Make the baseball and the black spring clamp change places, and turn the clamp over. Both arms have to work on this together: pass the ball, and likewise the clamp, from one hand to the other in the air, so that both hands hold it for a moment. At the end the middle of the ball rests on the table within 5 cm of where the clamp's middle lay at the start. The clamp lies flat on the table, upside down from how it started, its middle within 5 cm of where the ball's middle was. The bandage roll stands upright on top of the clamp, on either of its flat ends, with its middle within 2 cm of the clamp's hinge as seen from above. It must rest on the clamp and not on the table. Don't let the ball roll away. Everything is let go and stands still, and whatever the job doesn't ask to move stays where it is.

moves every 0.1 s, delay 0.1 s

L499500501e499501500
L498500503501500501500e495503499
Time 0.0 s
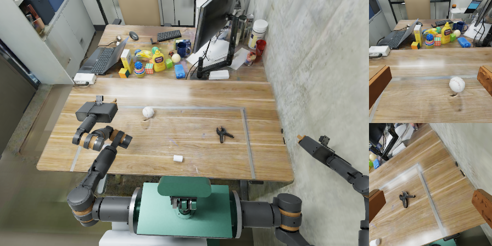C559 R621683340502564577584540464072e601645209 L403683397504539592600504494072e400722369

L495500506501499502500e489506499
L491500509502498503500e483508498
L487500511503498503500e478511497
L484501512502498504500e473512495
L482501514502497504500e467513493
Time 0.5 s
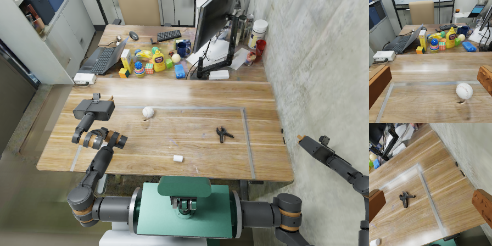C559 R621683340502564577584540464072e601645209 L398682401500535594600507497072e391725368

L480502515503497505500e463515490
L478503516503498506500e459516487
L477504517503498507500e455515483
L475506516502498508500e452513479
L475508516501499508500e450511475
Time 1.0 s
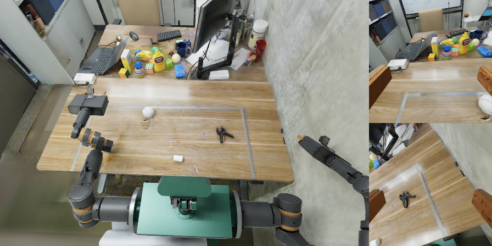C559 R621683340502564577584540464072e601645209 L387682409493528596599516503072e369732362

L476509515502499508500e449509471
L477511514501500509500e448505466
L478513514499501509500e448500462
L478515513499502509500e450495459
L479518511498503509500e451491455
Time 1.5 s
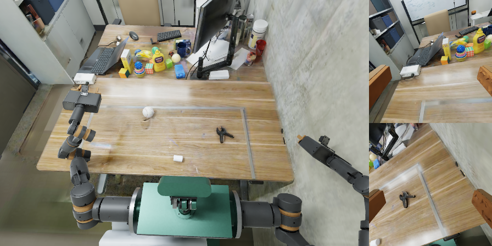C559 R621683340502564577584540464072e601645209 L375685418490523597595530503072e341733346

L481521509497503509500e454483453
L483522507496504509500e458476451
L485524504495505508500e463469451
L486524502494505507500e468463451
L488526501493505506500e475456454
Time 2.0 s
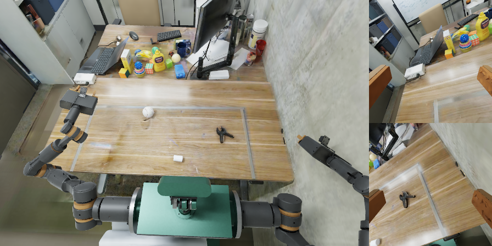C559 R621683340502564577584540464072e601645209 L367695422495527596590544493072e318721321

L490526499492506506500e481450456
L492526497491506505500e488445459
L493524495492505504500e496442464
L495523493491505504500e503439468
L499524493490506503500e510434474
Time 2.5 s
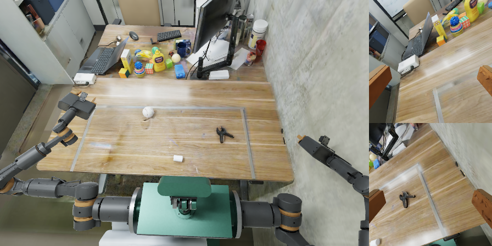C559 R621683340502564577584540464072e601645209 L363707421502540592584548477072e309695300

L502515490492507501500e519424473
L506513489491507501500e531410473
L509508491492506500500e545395478
L513508494493506499500e562375481
L514510495493505499500e580353484
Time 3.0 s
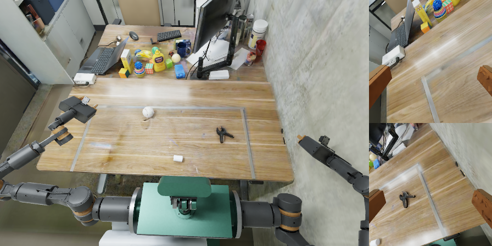C559 R621683340502564577584540464072e601645209 L365715417511554583581544461072e310685296

L517509496493505499500e600333487
L520508497493505499500e620314490
L523507499494505499500e641298492
L525507500495505499500e662284493
L526508500495505499500e681273493
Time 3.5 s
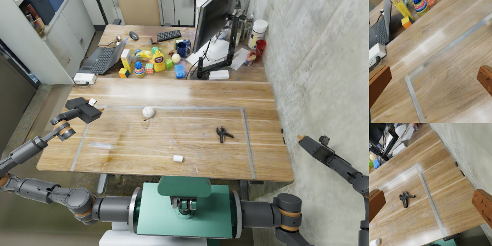C559 R621683340502564577584540464072e601645209 L374719414518564575578537449072e311686303

L527509500495506499500e701263494
L527508501495505499500e719255494
L526509501495505499500e735248493
L527509501496505499500e750243490
L525509500496504499500e762239488
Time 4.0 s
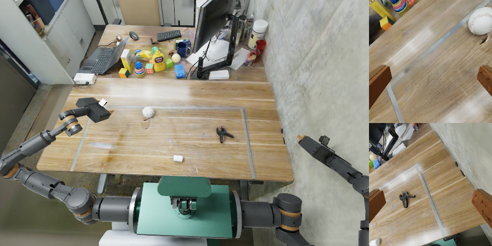C559 R621683340502564577584540464072e601645209 L388723414525570566574530440072e314689314

L524509500497504499500e773236485
L521509500497504499500e781234482
L518508500497504499500e788233479
L515507500498503500500e792231476
L511506500e794231473
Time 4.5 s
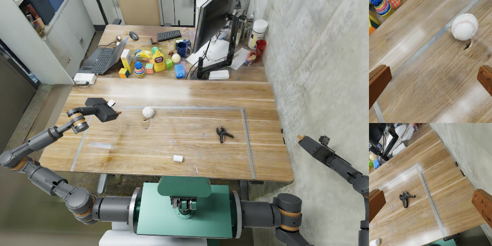C559 R621683340502564577584540464072e601645209 L398725414530573561571525434072e318691322

L507505500e793230469
L503504499e792229466
L501503499e791229465
L501503500e792229466
L502503500e792229466
L502503500e792229466
L501502500e791228465
Le791228465
Le791228465
Le791228465
L500501501500500499500e499501499
L499504502499499496500e497503496
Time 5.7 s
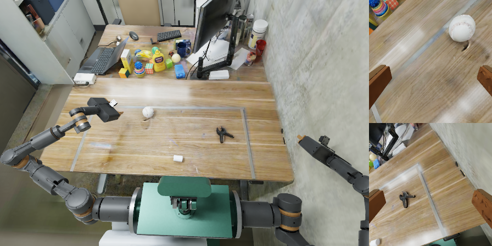C559 R621683340502564577584540464072e601645209 L400726414531573561570526433072e318692324

L497506503498496492500e495507493
L495509505498494488500e493510490
L493512507498492485500e492511486
L490514507498490483500e491511484
L487514508498489482500e491510481
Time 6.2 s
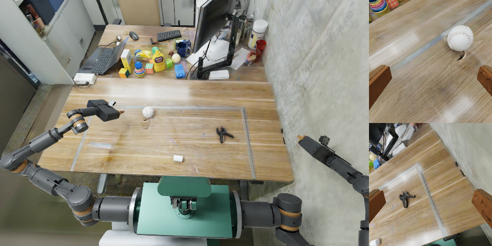C559 R621683340502564577584540464072e601645209 L399729417540568562580507440072e316695319

L482514508497487481500e491508479
L479513508497487480500e491505477
L477512507498487480500e492501477
L476510506498486480500e494497477
L476509505498488481500e496492480
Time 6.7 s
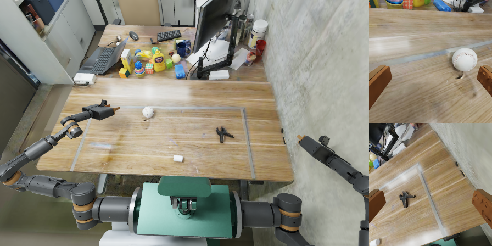C559 R621683340502564577584540464072e601645209 L389734422548553570588471462072e311698308

L478506504499489482500e498487482
L482503503499490482500e500483486
L487503501499493483500e502481491
L493497500500495484500e504479496
L500496499500497485500e507477501
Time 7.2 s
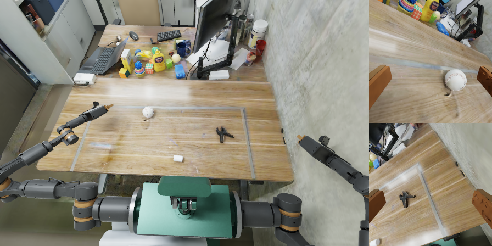C559 R621683340502564577584540464072e601645209 L381734424552536577576439477072e310690301

L507498498499500486500e510473508
L517508496497502486500e512475516
L520508495497504487500e511482518
L523503495496505487500e511486518
L524504494496505489500e511488518
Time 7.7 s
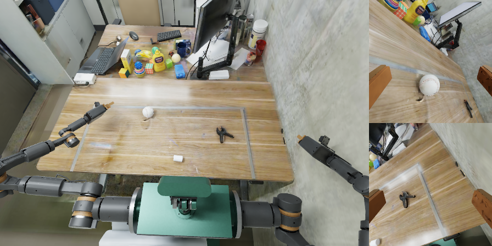C559 R621683340502564577584540464072e601645209 L388730423562521576555420478072e315680306

L524503493497506490500e510491518
L522504493496506491500e509494517
L519504494497505492500e508496515
L515503496498503494500e506498511
L508503497498502497500e503499506
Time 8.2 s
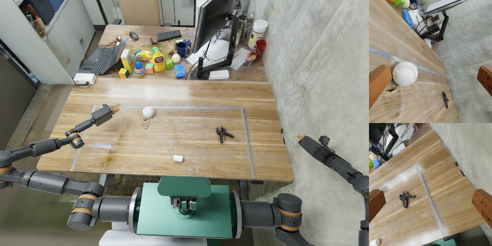C559 R621683340502564577584540464072e601645209 L399731419572514568538410478072e320676314

L503502499e501499502
hold
hold
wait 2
L499500501501500502500e501497501
L495501506502501505500e506491505
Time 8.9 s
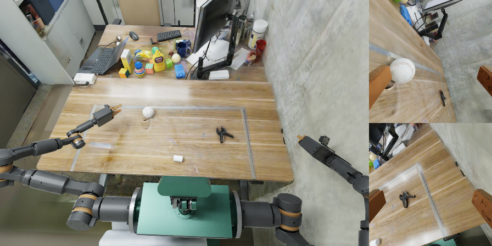C559 R621683340502564577584540464072e601645209 L401731419573513567536409479072e321675316

L493501511503504510500e514483512
L492503515503507516500e522476519
L495504518504511520500e530472526
L501506519503514523500e539471533
L508510517501517526500e548473537
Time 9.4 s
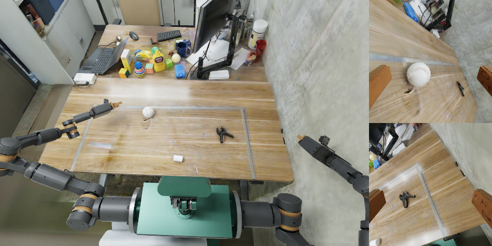C559 R621683340502564577584540464072e601645209 L399732426577528558554423466072e333664325

L515513515499521529500e556477540
L521518513496522531500e563483542
L526522509494522532500e568490541
L530524506492522533500e572498539
L532525505492521533500e574506536
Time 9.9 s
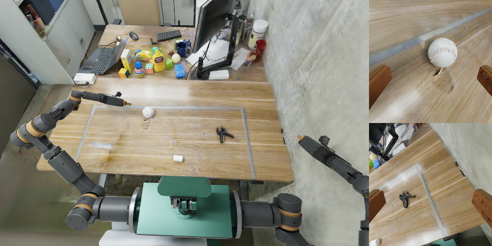C559 R621683340502564577584540464072e601645209 L409741432564572525570457444072e365655344

L532524503492519532500e573513530
L532521502493516530500e569517524
L532518502496513527500e563519517
L531514501497510524500e554520511
L527510500498508519500e544519508
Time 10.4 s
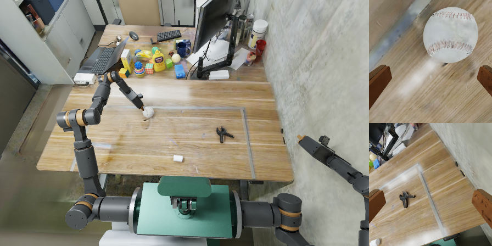C559 R621683340502564577584540464072e601645209 L425751433518598502567490426072e401661356

L522508500500506513500e532514504
L513504499500504507500e519508501
L505501500500502503500e507504501
hold
hold
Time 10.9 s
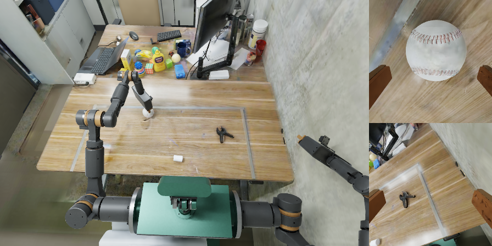C559 R621683340502564577584540464072e601645209 L433754432500600501562501421072e414667358

hold
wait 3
R500500501e499498502
R500500505498499497500e498492508
R501501510496497493500e496484516
R500501515494495491500e492478524
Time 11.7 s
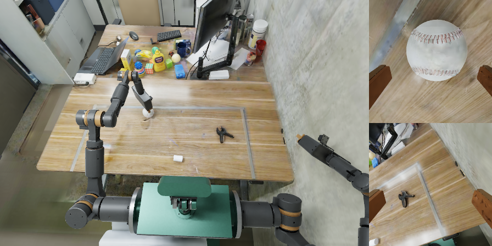C559 R621683342503566575586537464072e600642213 L433754432500600501562501421072e414667358

R499502520492494489500e490473533
R497505526490492487500e489470541
R493509531488490486500e488469550
R490513535488488485500e485470557
R486518539487485484500e484474563
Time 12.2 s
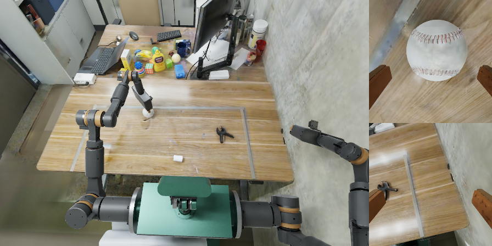C559 R619685355509577563596509475072e595628234 L433754432500600501562501421072e414667358

R481525542485483484500e484478571
R476532544484481486500e483484576
R471540544483479487500e483491579
R467548542483477488500e483499579
R463555539484476491500e483507578
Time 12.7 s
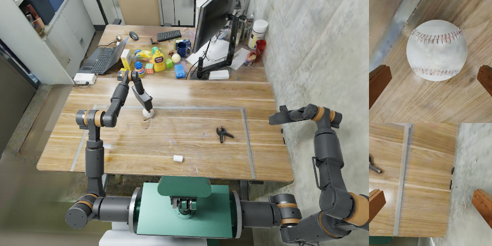C559 R607702379512590543597480514072e588619273 L433754432500600501562501421072e414667358

R459561533484477493500e483514575
R457564526484477494500e484520571
R456565520485477497500e485525565
R456565513486478499500e486529559
R459562506487480500500e487530551
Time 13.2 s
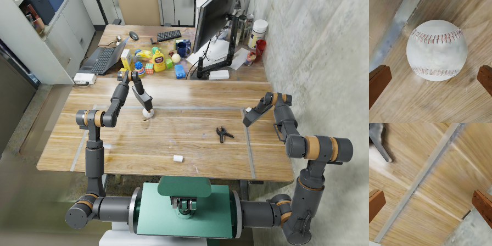C559 R585734395507598520578482560072e580628310 L433754432500600501562501421072e414667358

R462556501488483502500e489530543
R466548498490486502500e491527535
R472539496492488502500e493523527
R480528496495491502500e495517518
R489516497497496501500e496510510
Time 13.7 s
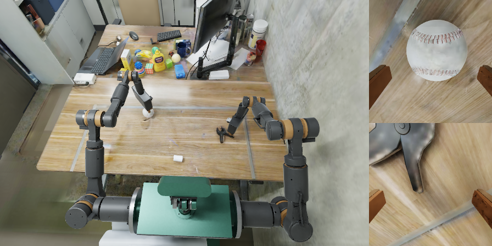C559 R568758395501600503558497581072e576641330 L433754432500600501562501421072e414667358

R496506499e498504504
hold
hold
hold
hold
R499502499500499500493 L501502500
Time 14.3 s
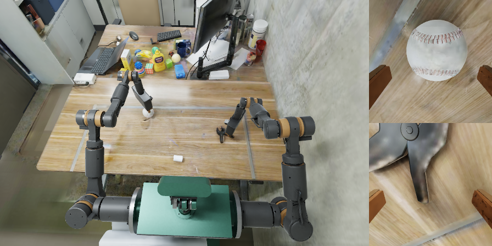C559 R565762395500600500555500583072e575644333 L433754432500600501562501421072e414667358

R499504498500499500493 L501504500
R500508496500500500484 L502508500
R500511496500499500484 L503510500
R500511496500499500484 L503511499
R499511496500499500484 L503511499
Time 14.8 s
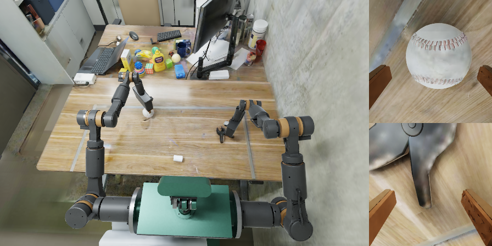C559 R565766394500600501554499584051e575644334 L433757433500600502562501421072e414668359

R499511497500500500488 L502510500
R500511499500500500494 L500508500
R500510500 L500507500
R500510500 L500507500
R500507499 L500508499
